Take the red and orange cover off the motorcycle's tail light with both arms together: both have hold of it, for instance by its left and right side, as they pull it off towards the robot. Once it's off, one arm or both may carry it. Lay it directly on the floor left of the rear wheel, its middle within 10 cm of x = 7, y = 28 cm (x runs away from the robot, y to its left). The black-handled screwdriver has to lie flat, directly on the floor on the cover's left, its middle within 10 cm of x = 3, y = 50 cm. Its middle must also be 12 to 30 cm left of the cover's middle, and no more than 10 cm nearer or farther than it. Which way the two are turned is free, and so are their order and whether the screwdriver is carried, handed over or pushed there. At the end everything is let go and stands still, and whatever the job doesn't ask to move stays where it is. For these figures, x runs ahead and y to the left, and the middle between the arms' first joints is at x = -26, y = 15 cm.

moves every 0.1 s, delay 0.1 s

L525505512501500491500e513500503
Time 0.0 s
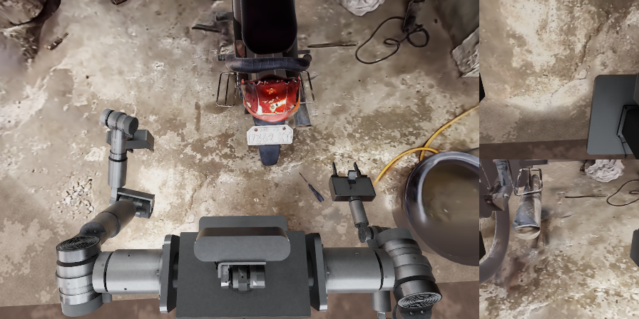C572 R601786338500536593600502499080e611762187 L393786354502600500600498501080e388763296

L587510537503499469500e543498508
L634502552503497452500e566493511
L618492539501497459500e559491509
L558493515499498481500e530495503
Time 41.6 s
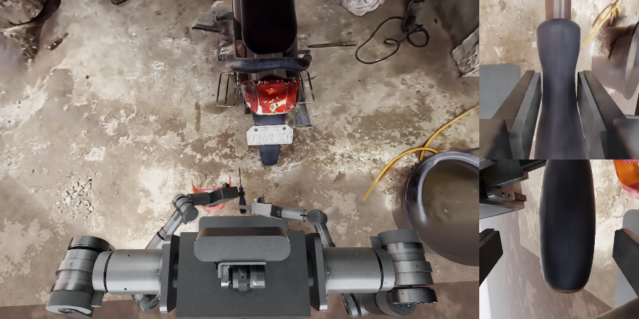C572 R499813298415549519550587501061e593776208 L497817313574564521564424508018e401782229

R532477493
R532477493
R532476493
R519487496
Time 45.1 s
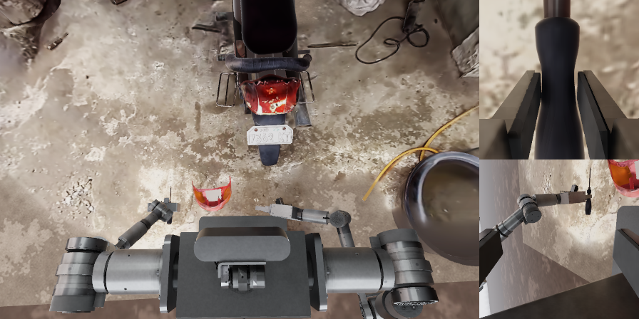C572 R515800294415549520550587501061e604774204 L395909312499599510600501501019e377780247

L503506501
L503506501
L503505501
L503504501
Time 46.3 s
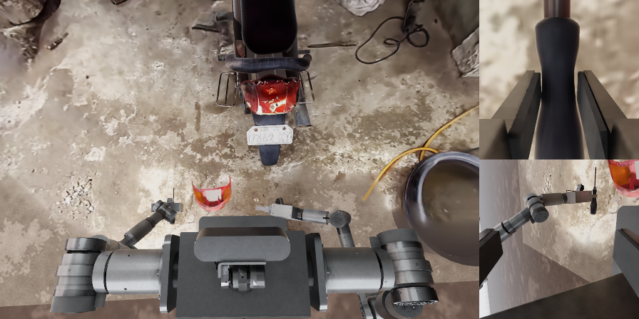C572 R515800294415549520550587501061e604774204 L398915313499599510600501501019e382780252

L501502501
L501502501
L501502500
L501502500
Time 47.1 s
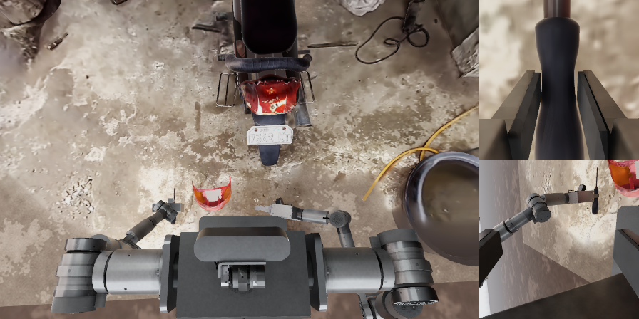C572 R515800294415549520550587501061e604774204 L399916313499599510600501501019e384780253

hold
hold
hold
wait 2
L500501500500500500531
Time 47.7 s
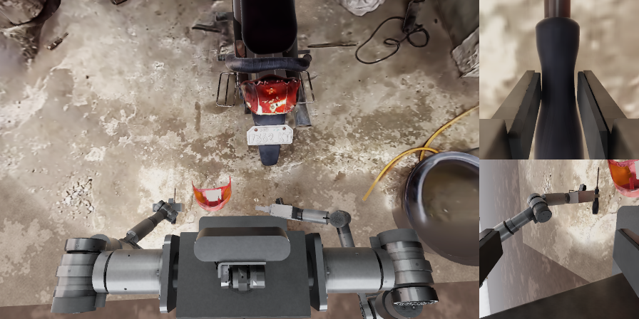C572 R515800294415549520550587501061e604774204 L399917313499599510600501501019e384780254

L500500501500500500531
L500500500500500500515
hold
hold
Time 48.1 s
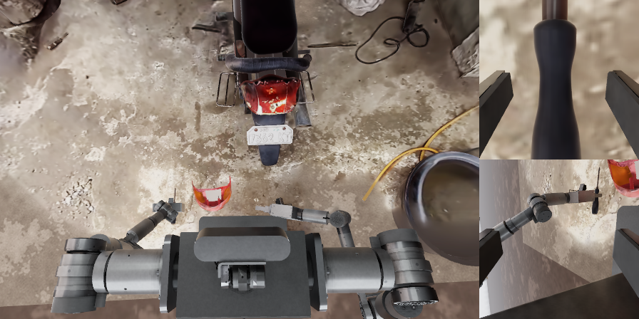C572 R515800294415549520550587501061e604774204 L399917313499599511600501501049e384780253

hold
L500482497
L500463494
L499457490501500499505
L498458488500500499505
L498458489
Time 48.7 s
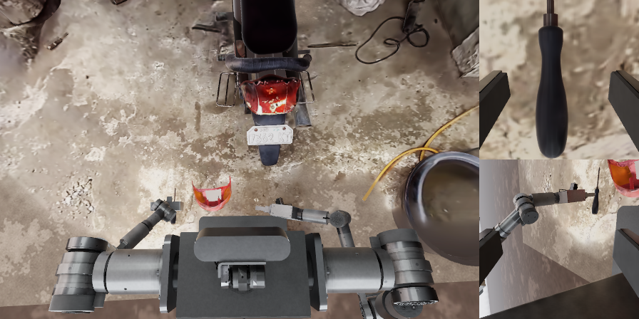C572 R515800294415549520550587501061e604774204 L400902313500599512600500501053e377780243

L499457491
L500475494
L500494497
hold
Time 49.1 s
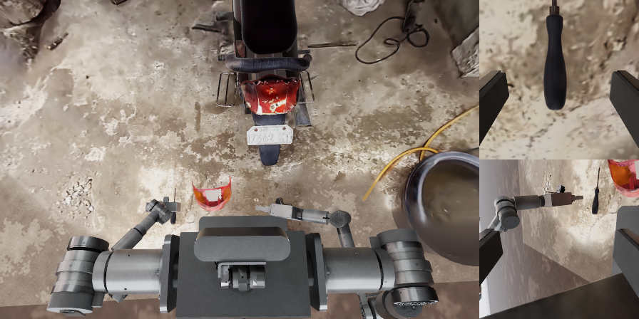C572 R515800294415549520550587501061e604774204 L400889310500599511600500501054e371778235

hold
hold
hold
hold
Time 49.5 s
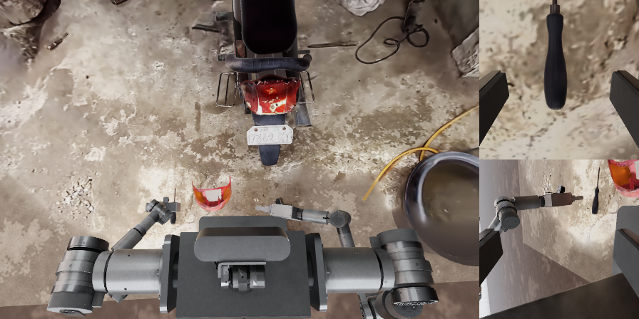C572 R515800294415549520550587501061e604774204 L400889309500599511600500501054e371778235

hold
hold
hold
hold
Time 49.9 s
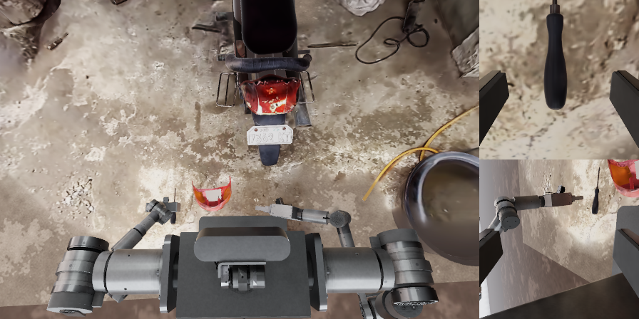C572 R515800294415549520550587501061e604774204 L400889309500599511600500501054e371778235

hold
hold
hold
hold
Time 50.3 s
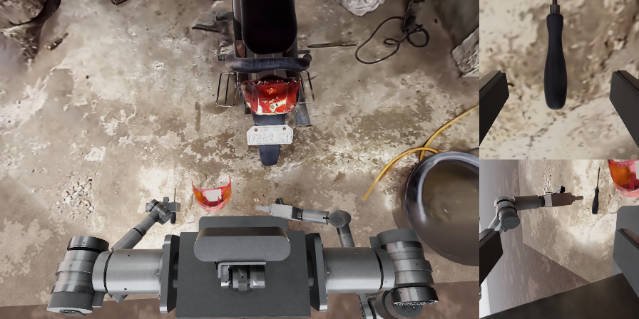C572 R515800294415549520550587501061e604774204 L400889309500599511600500501054e371778235

done
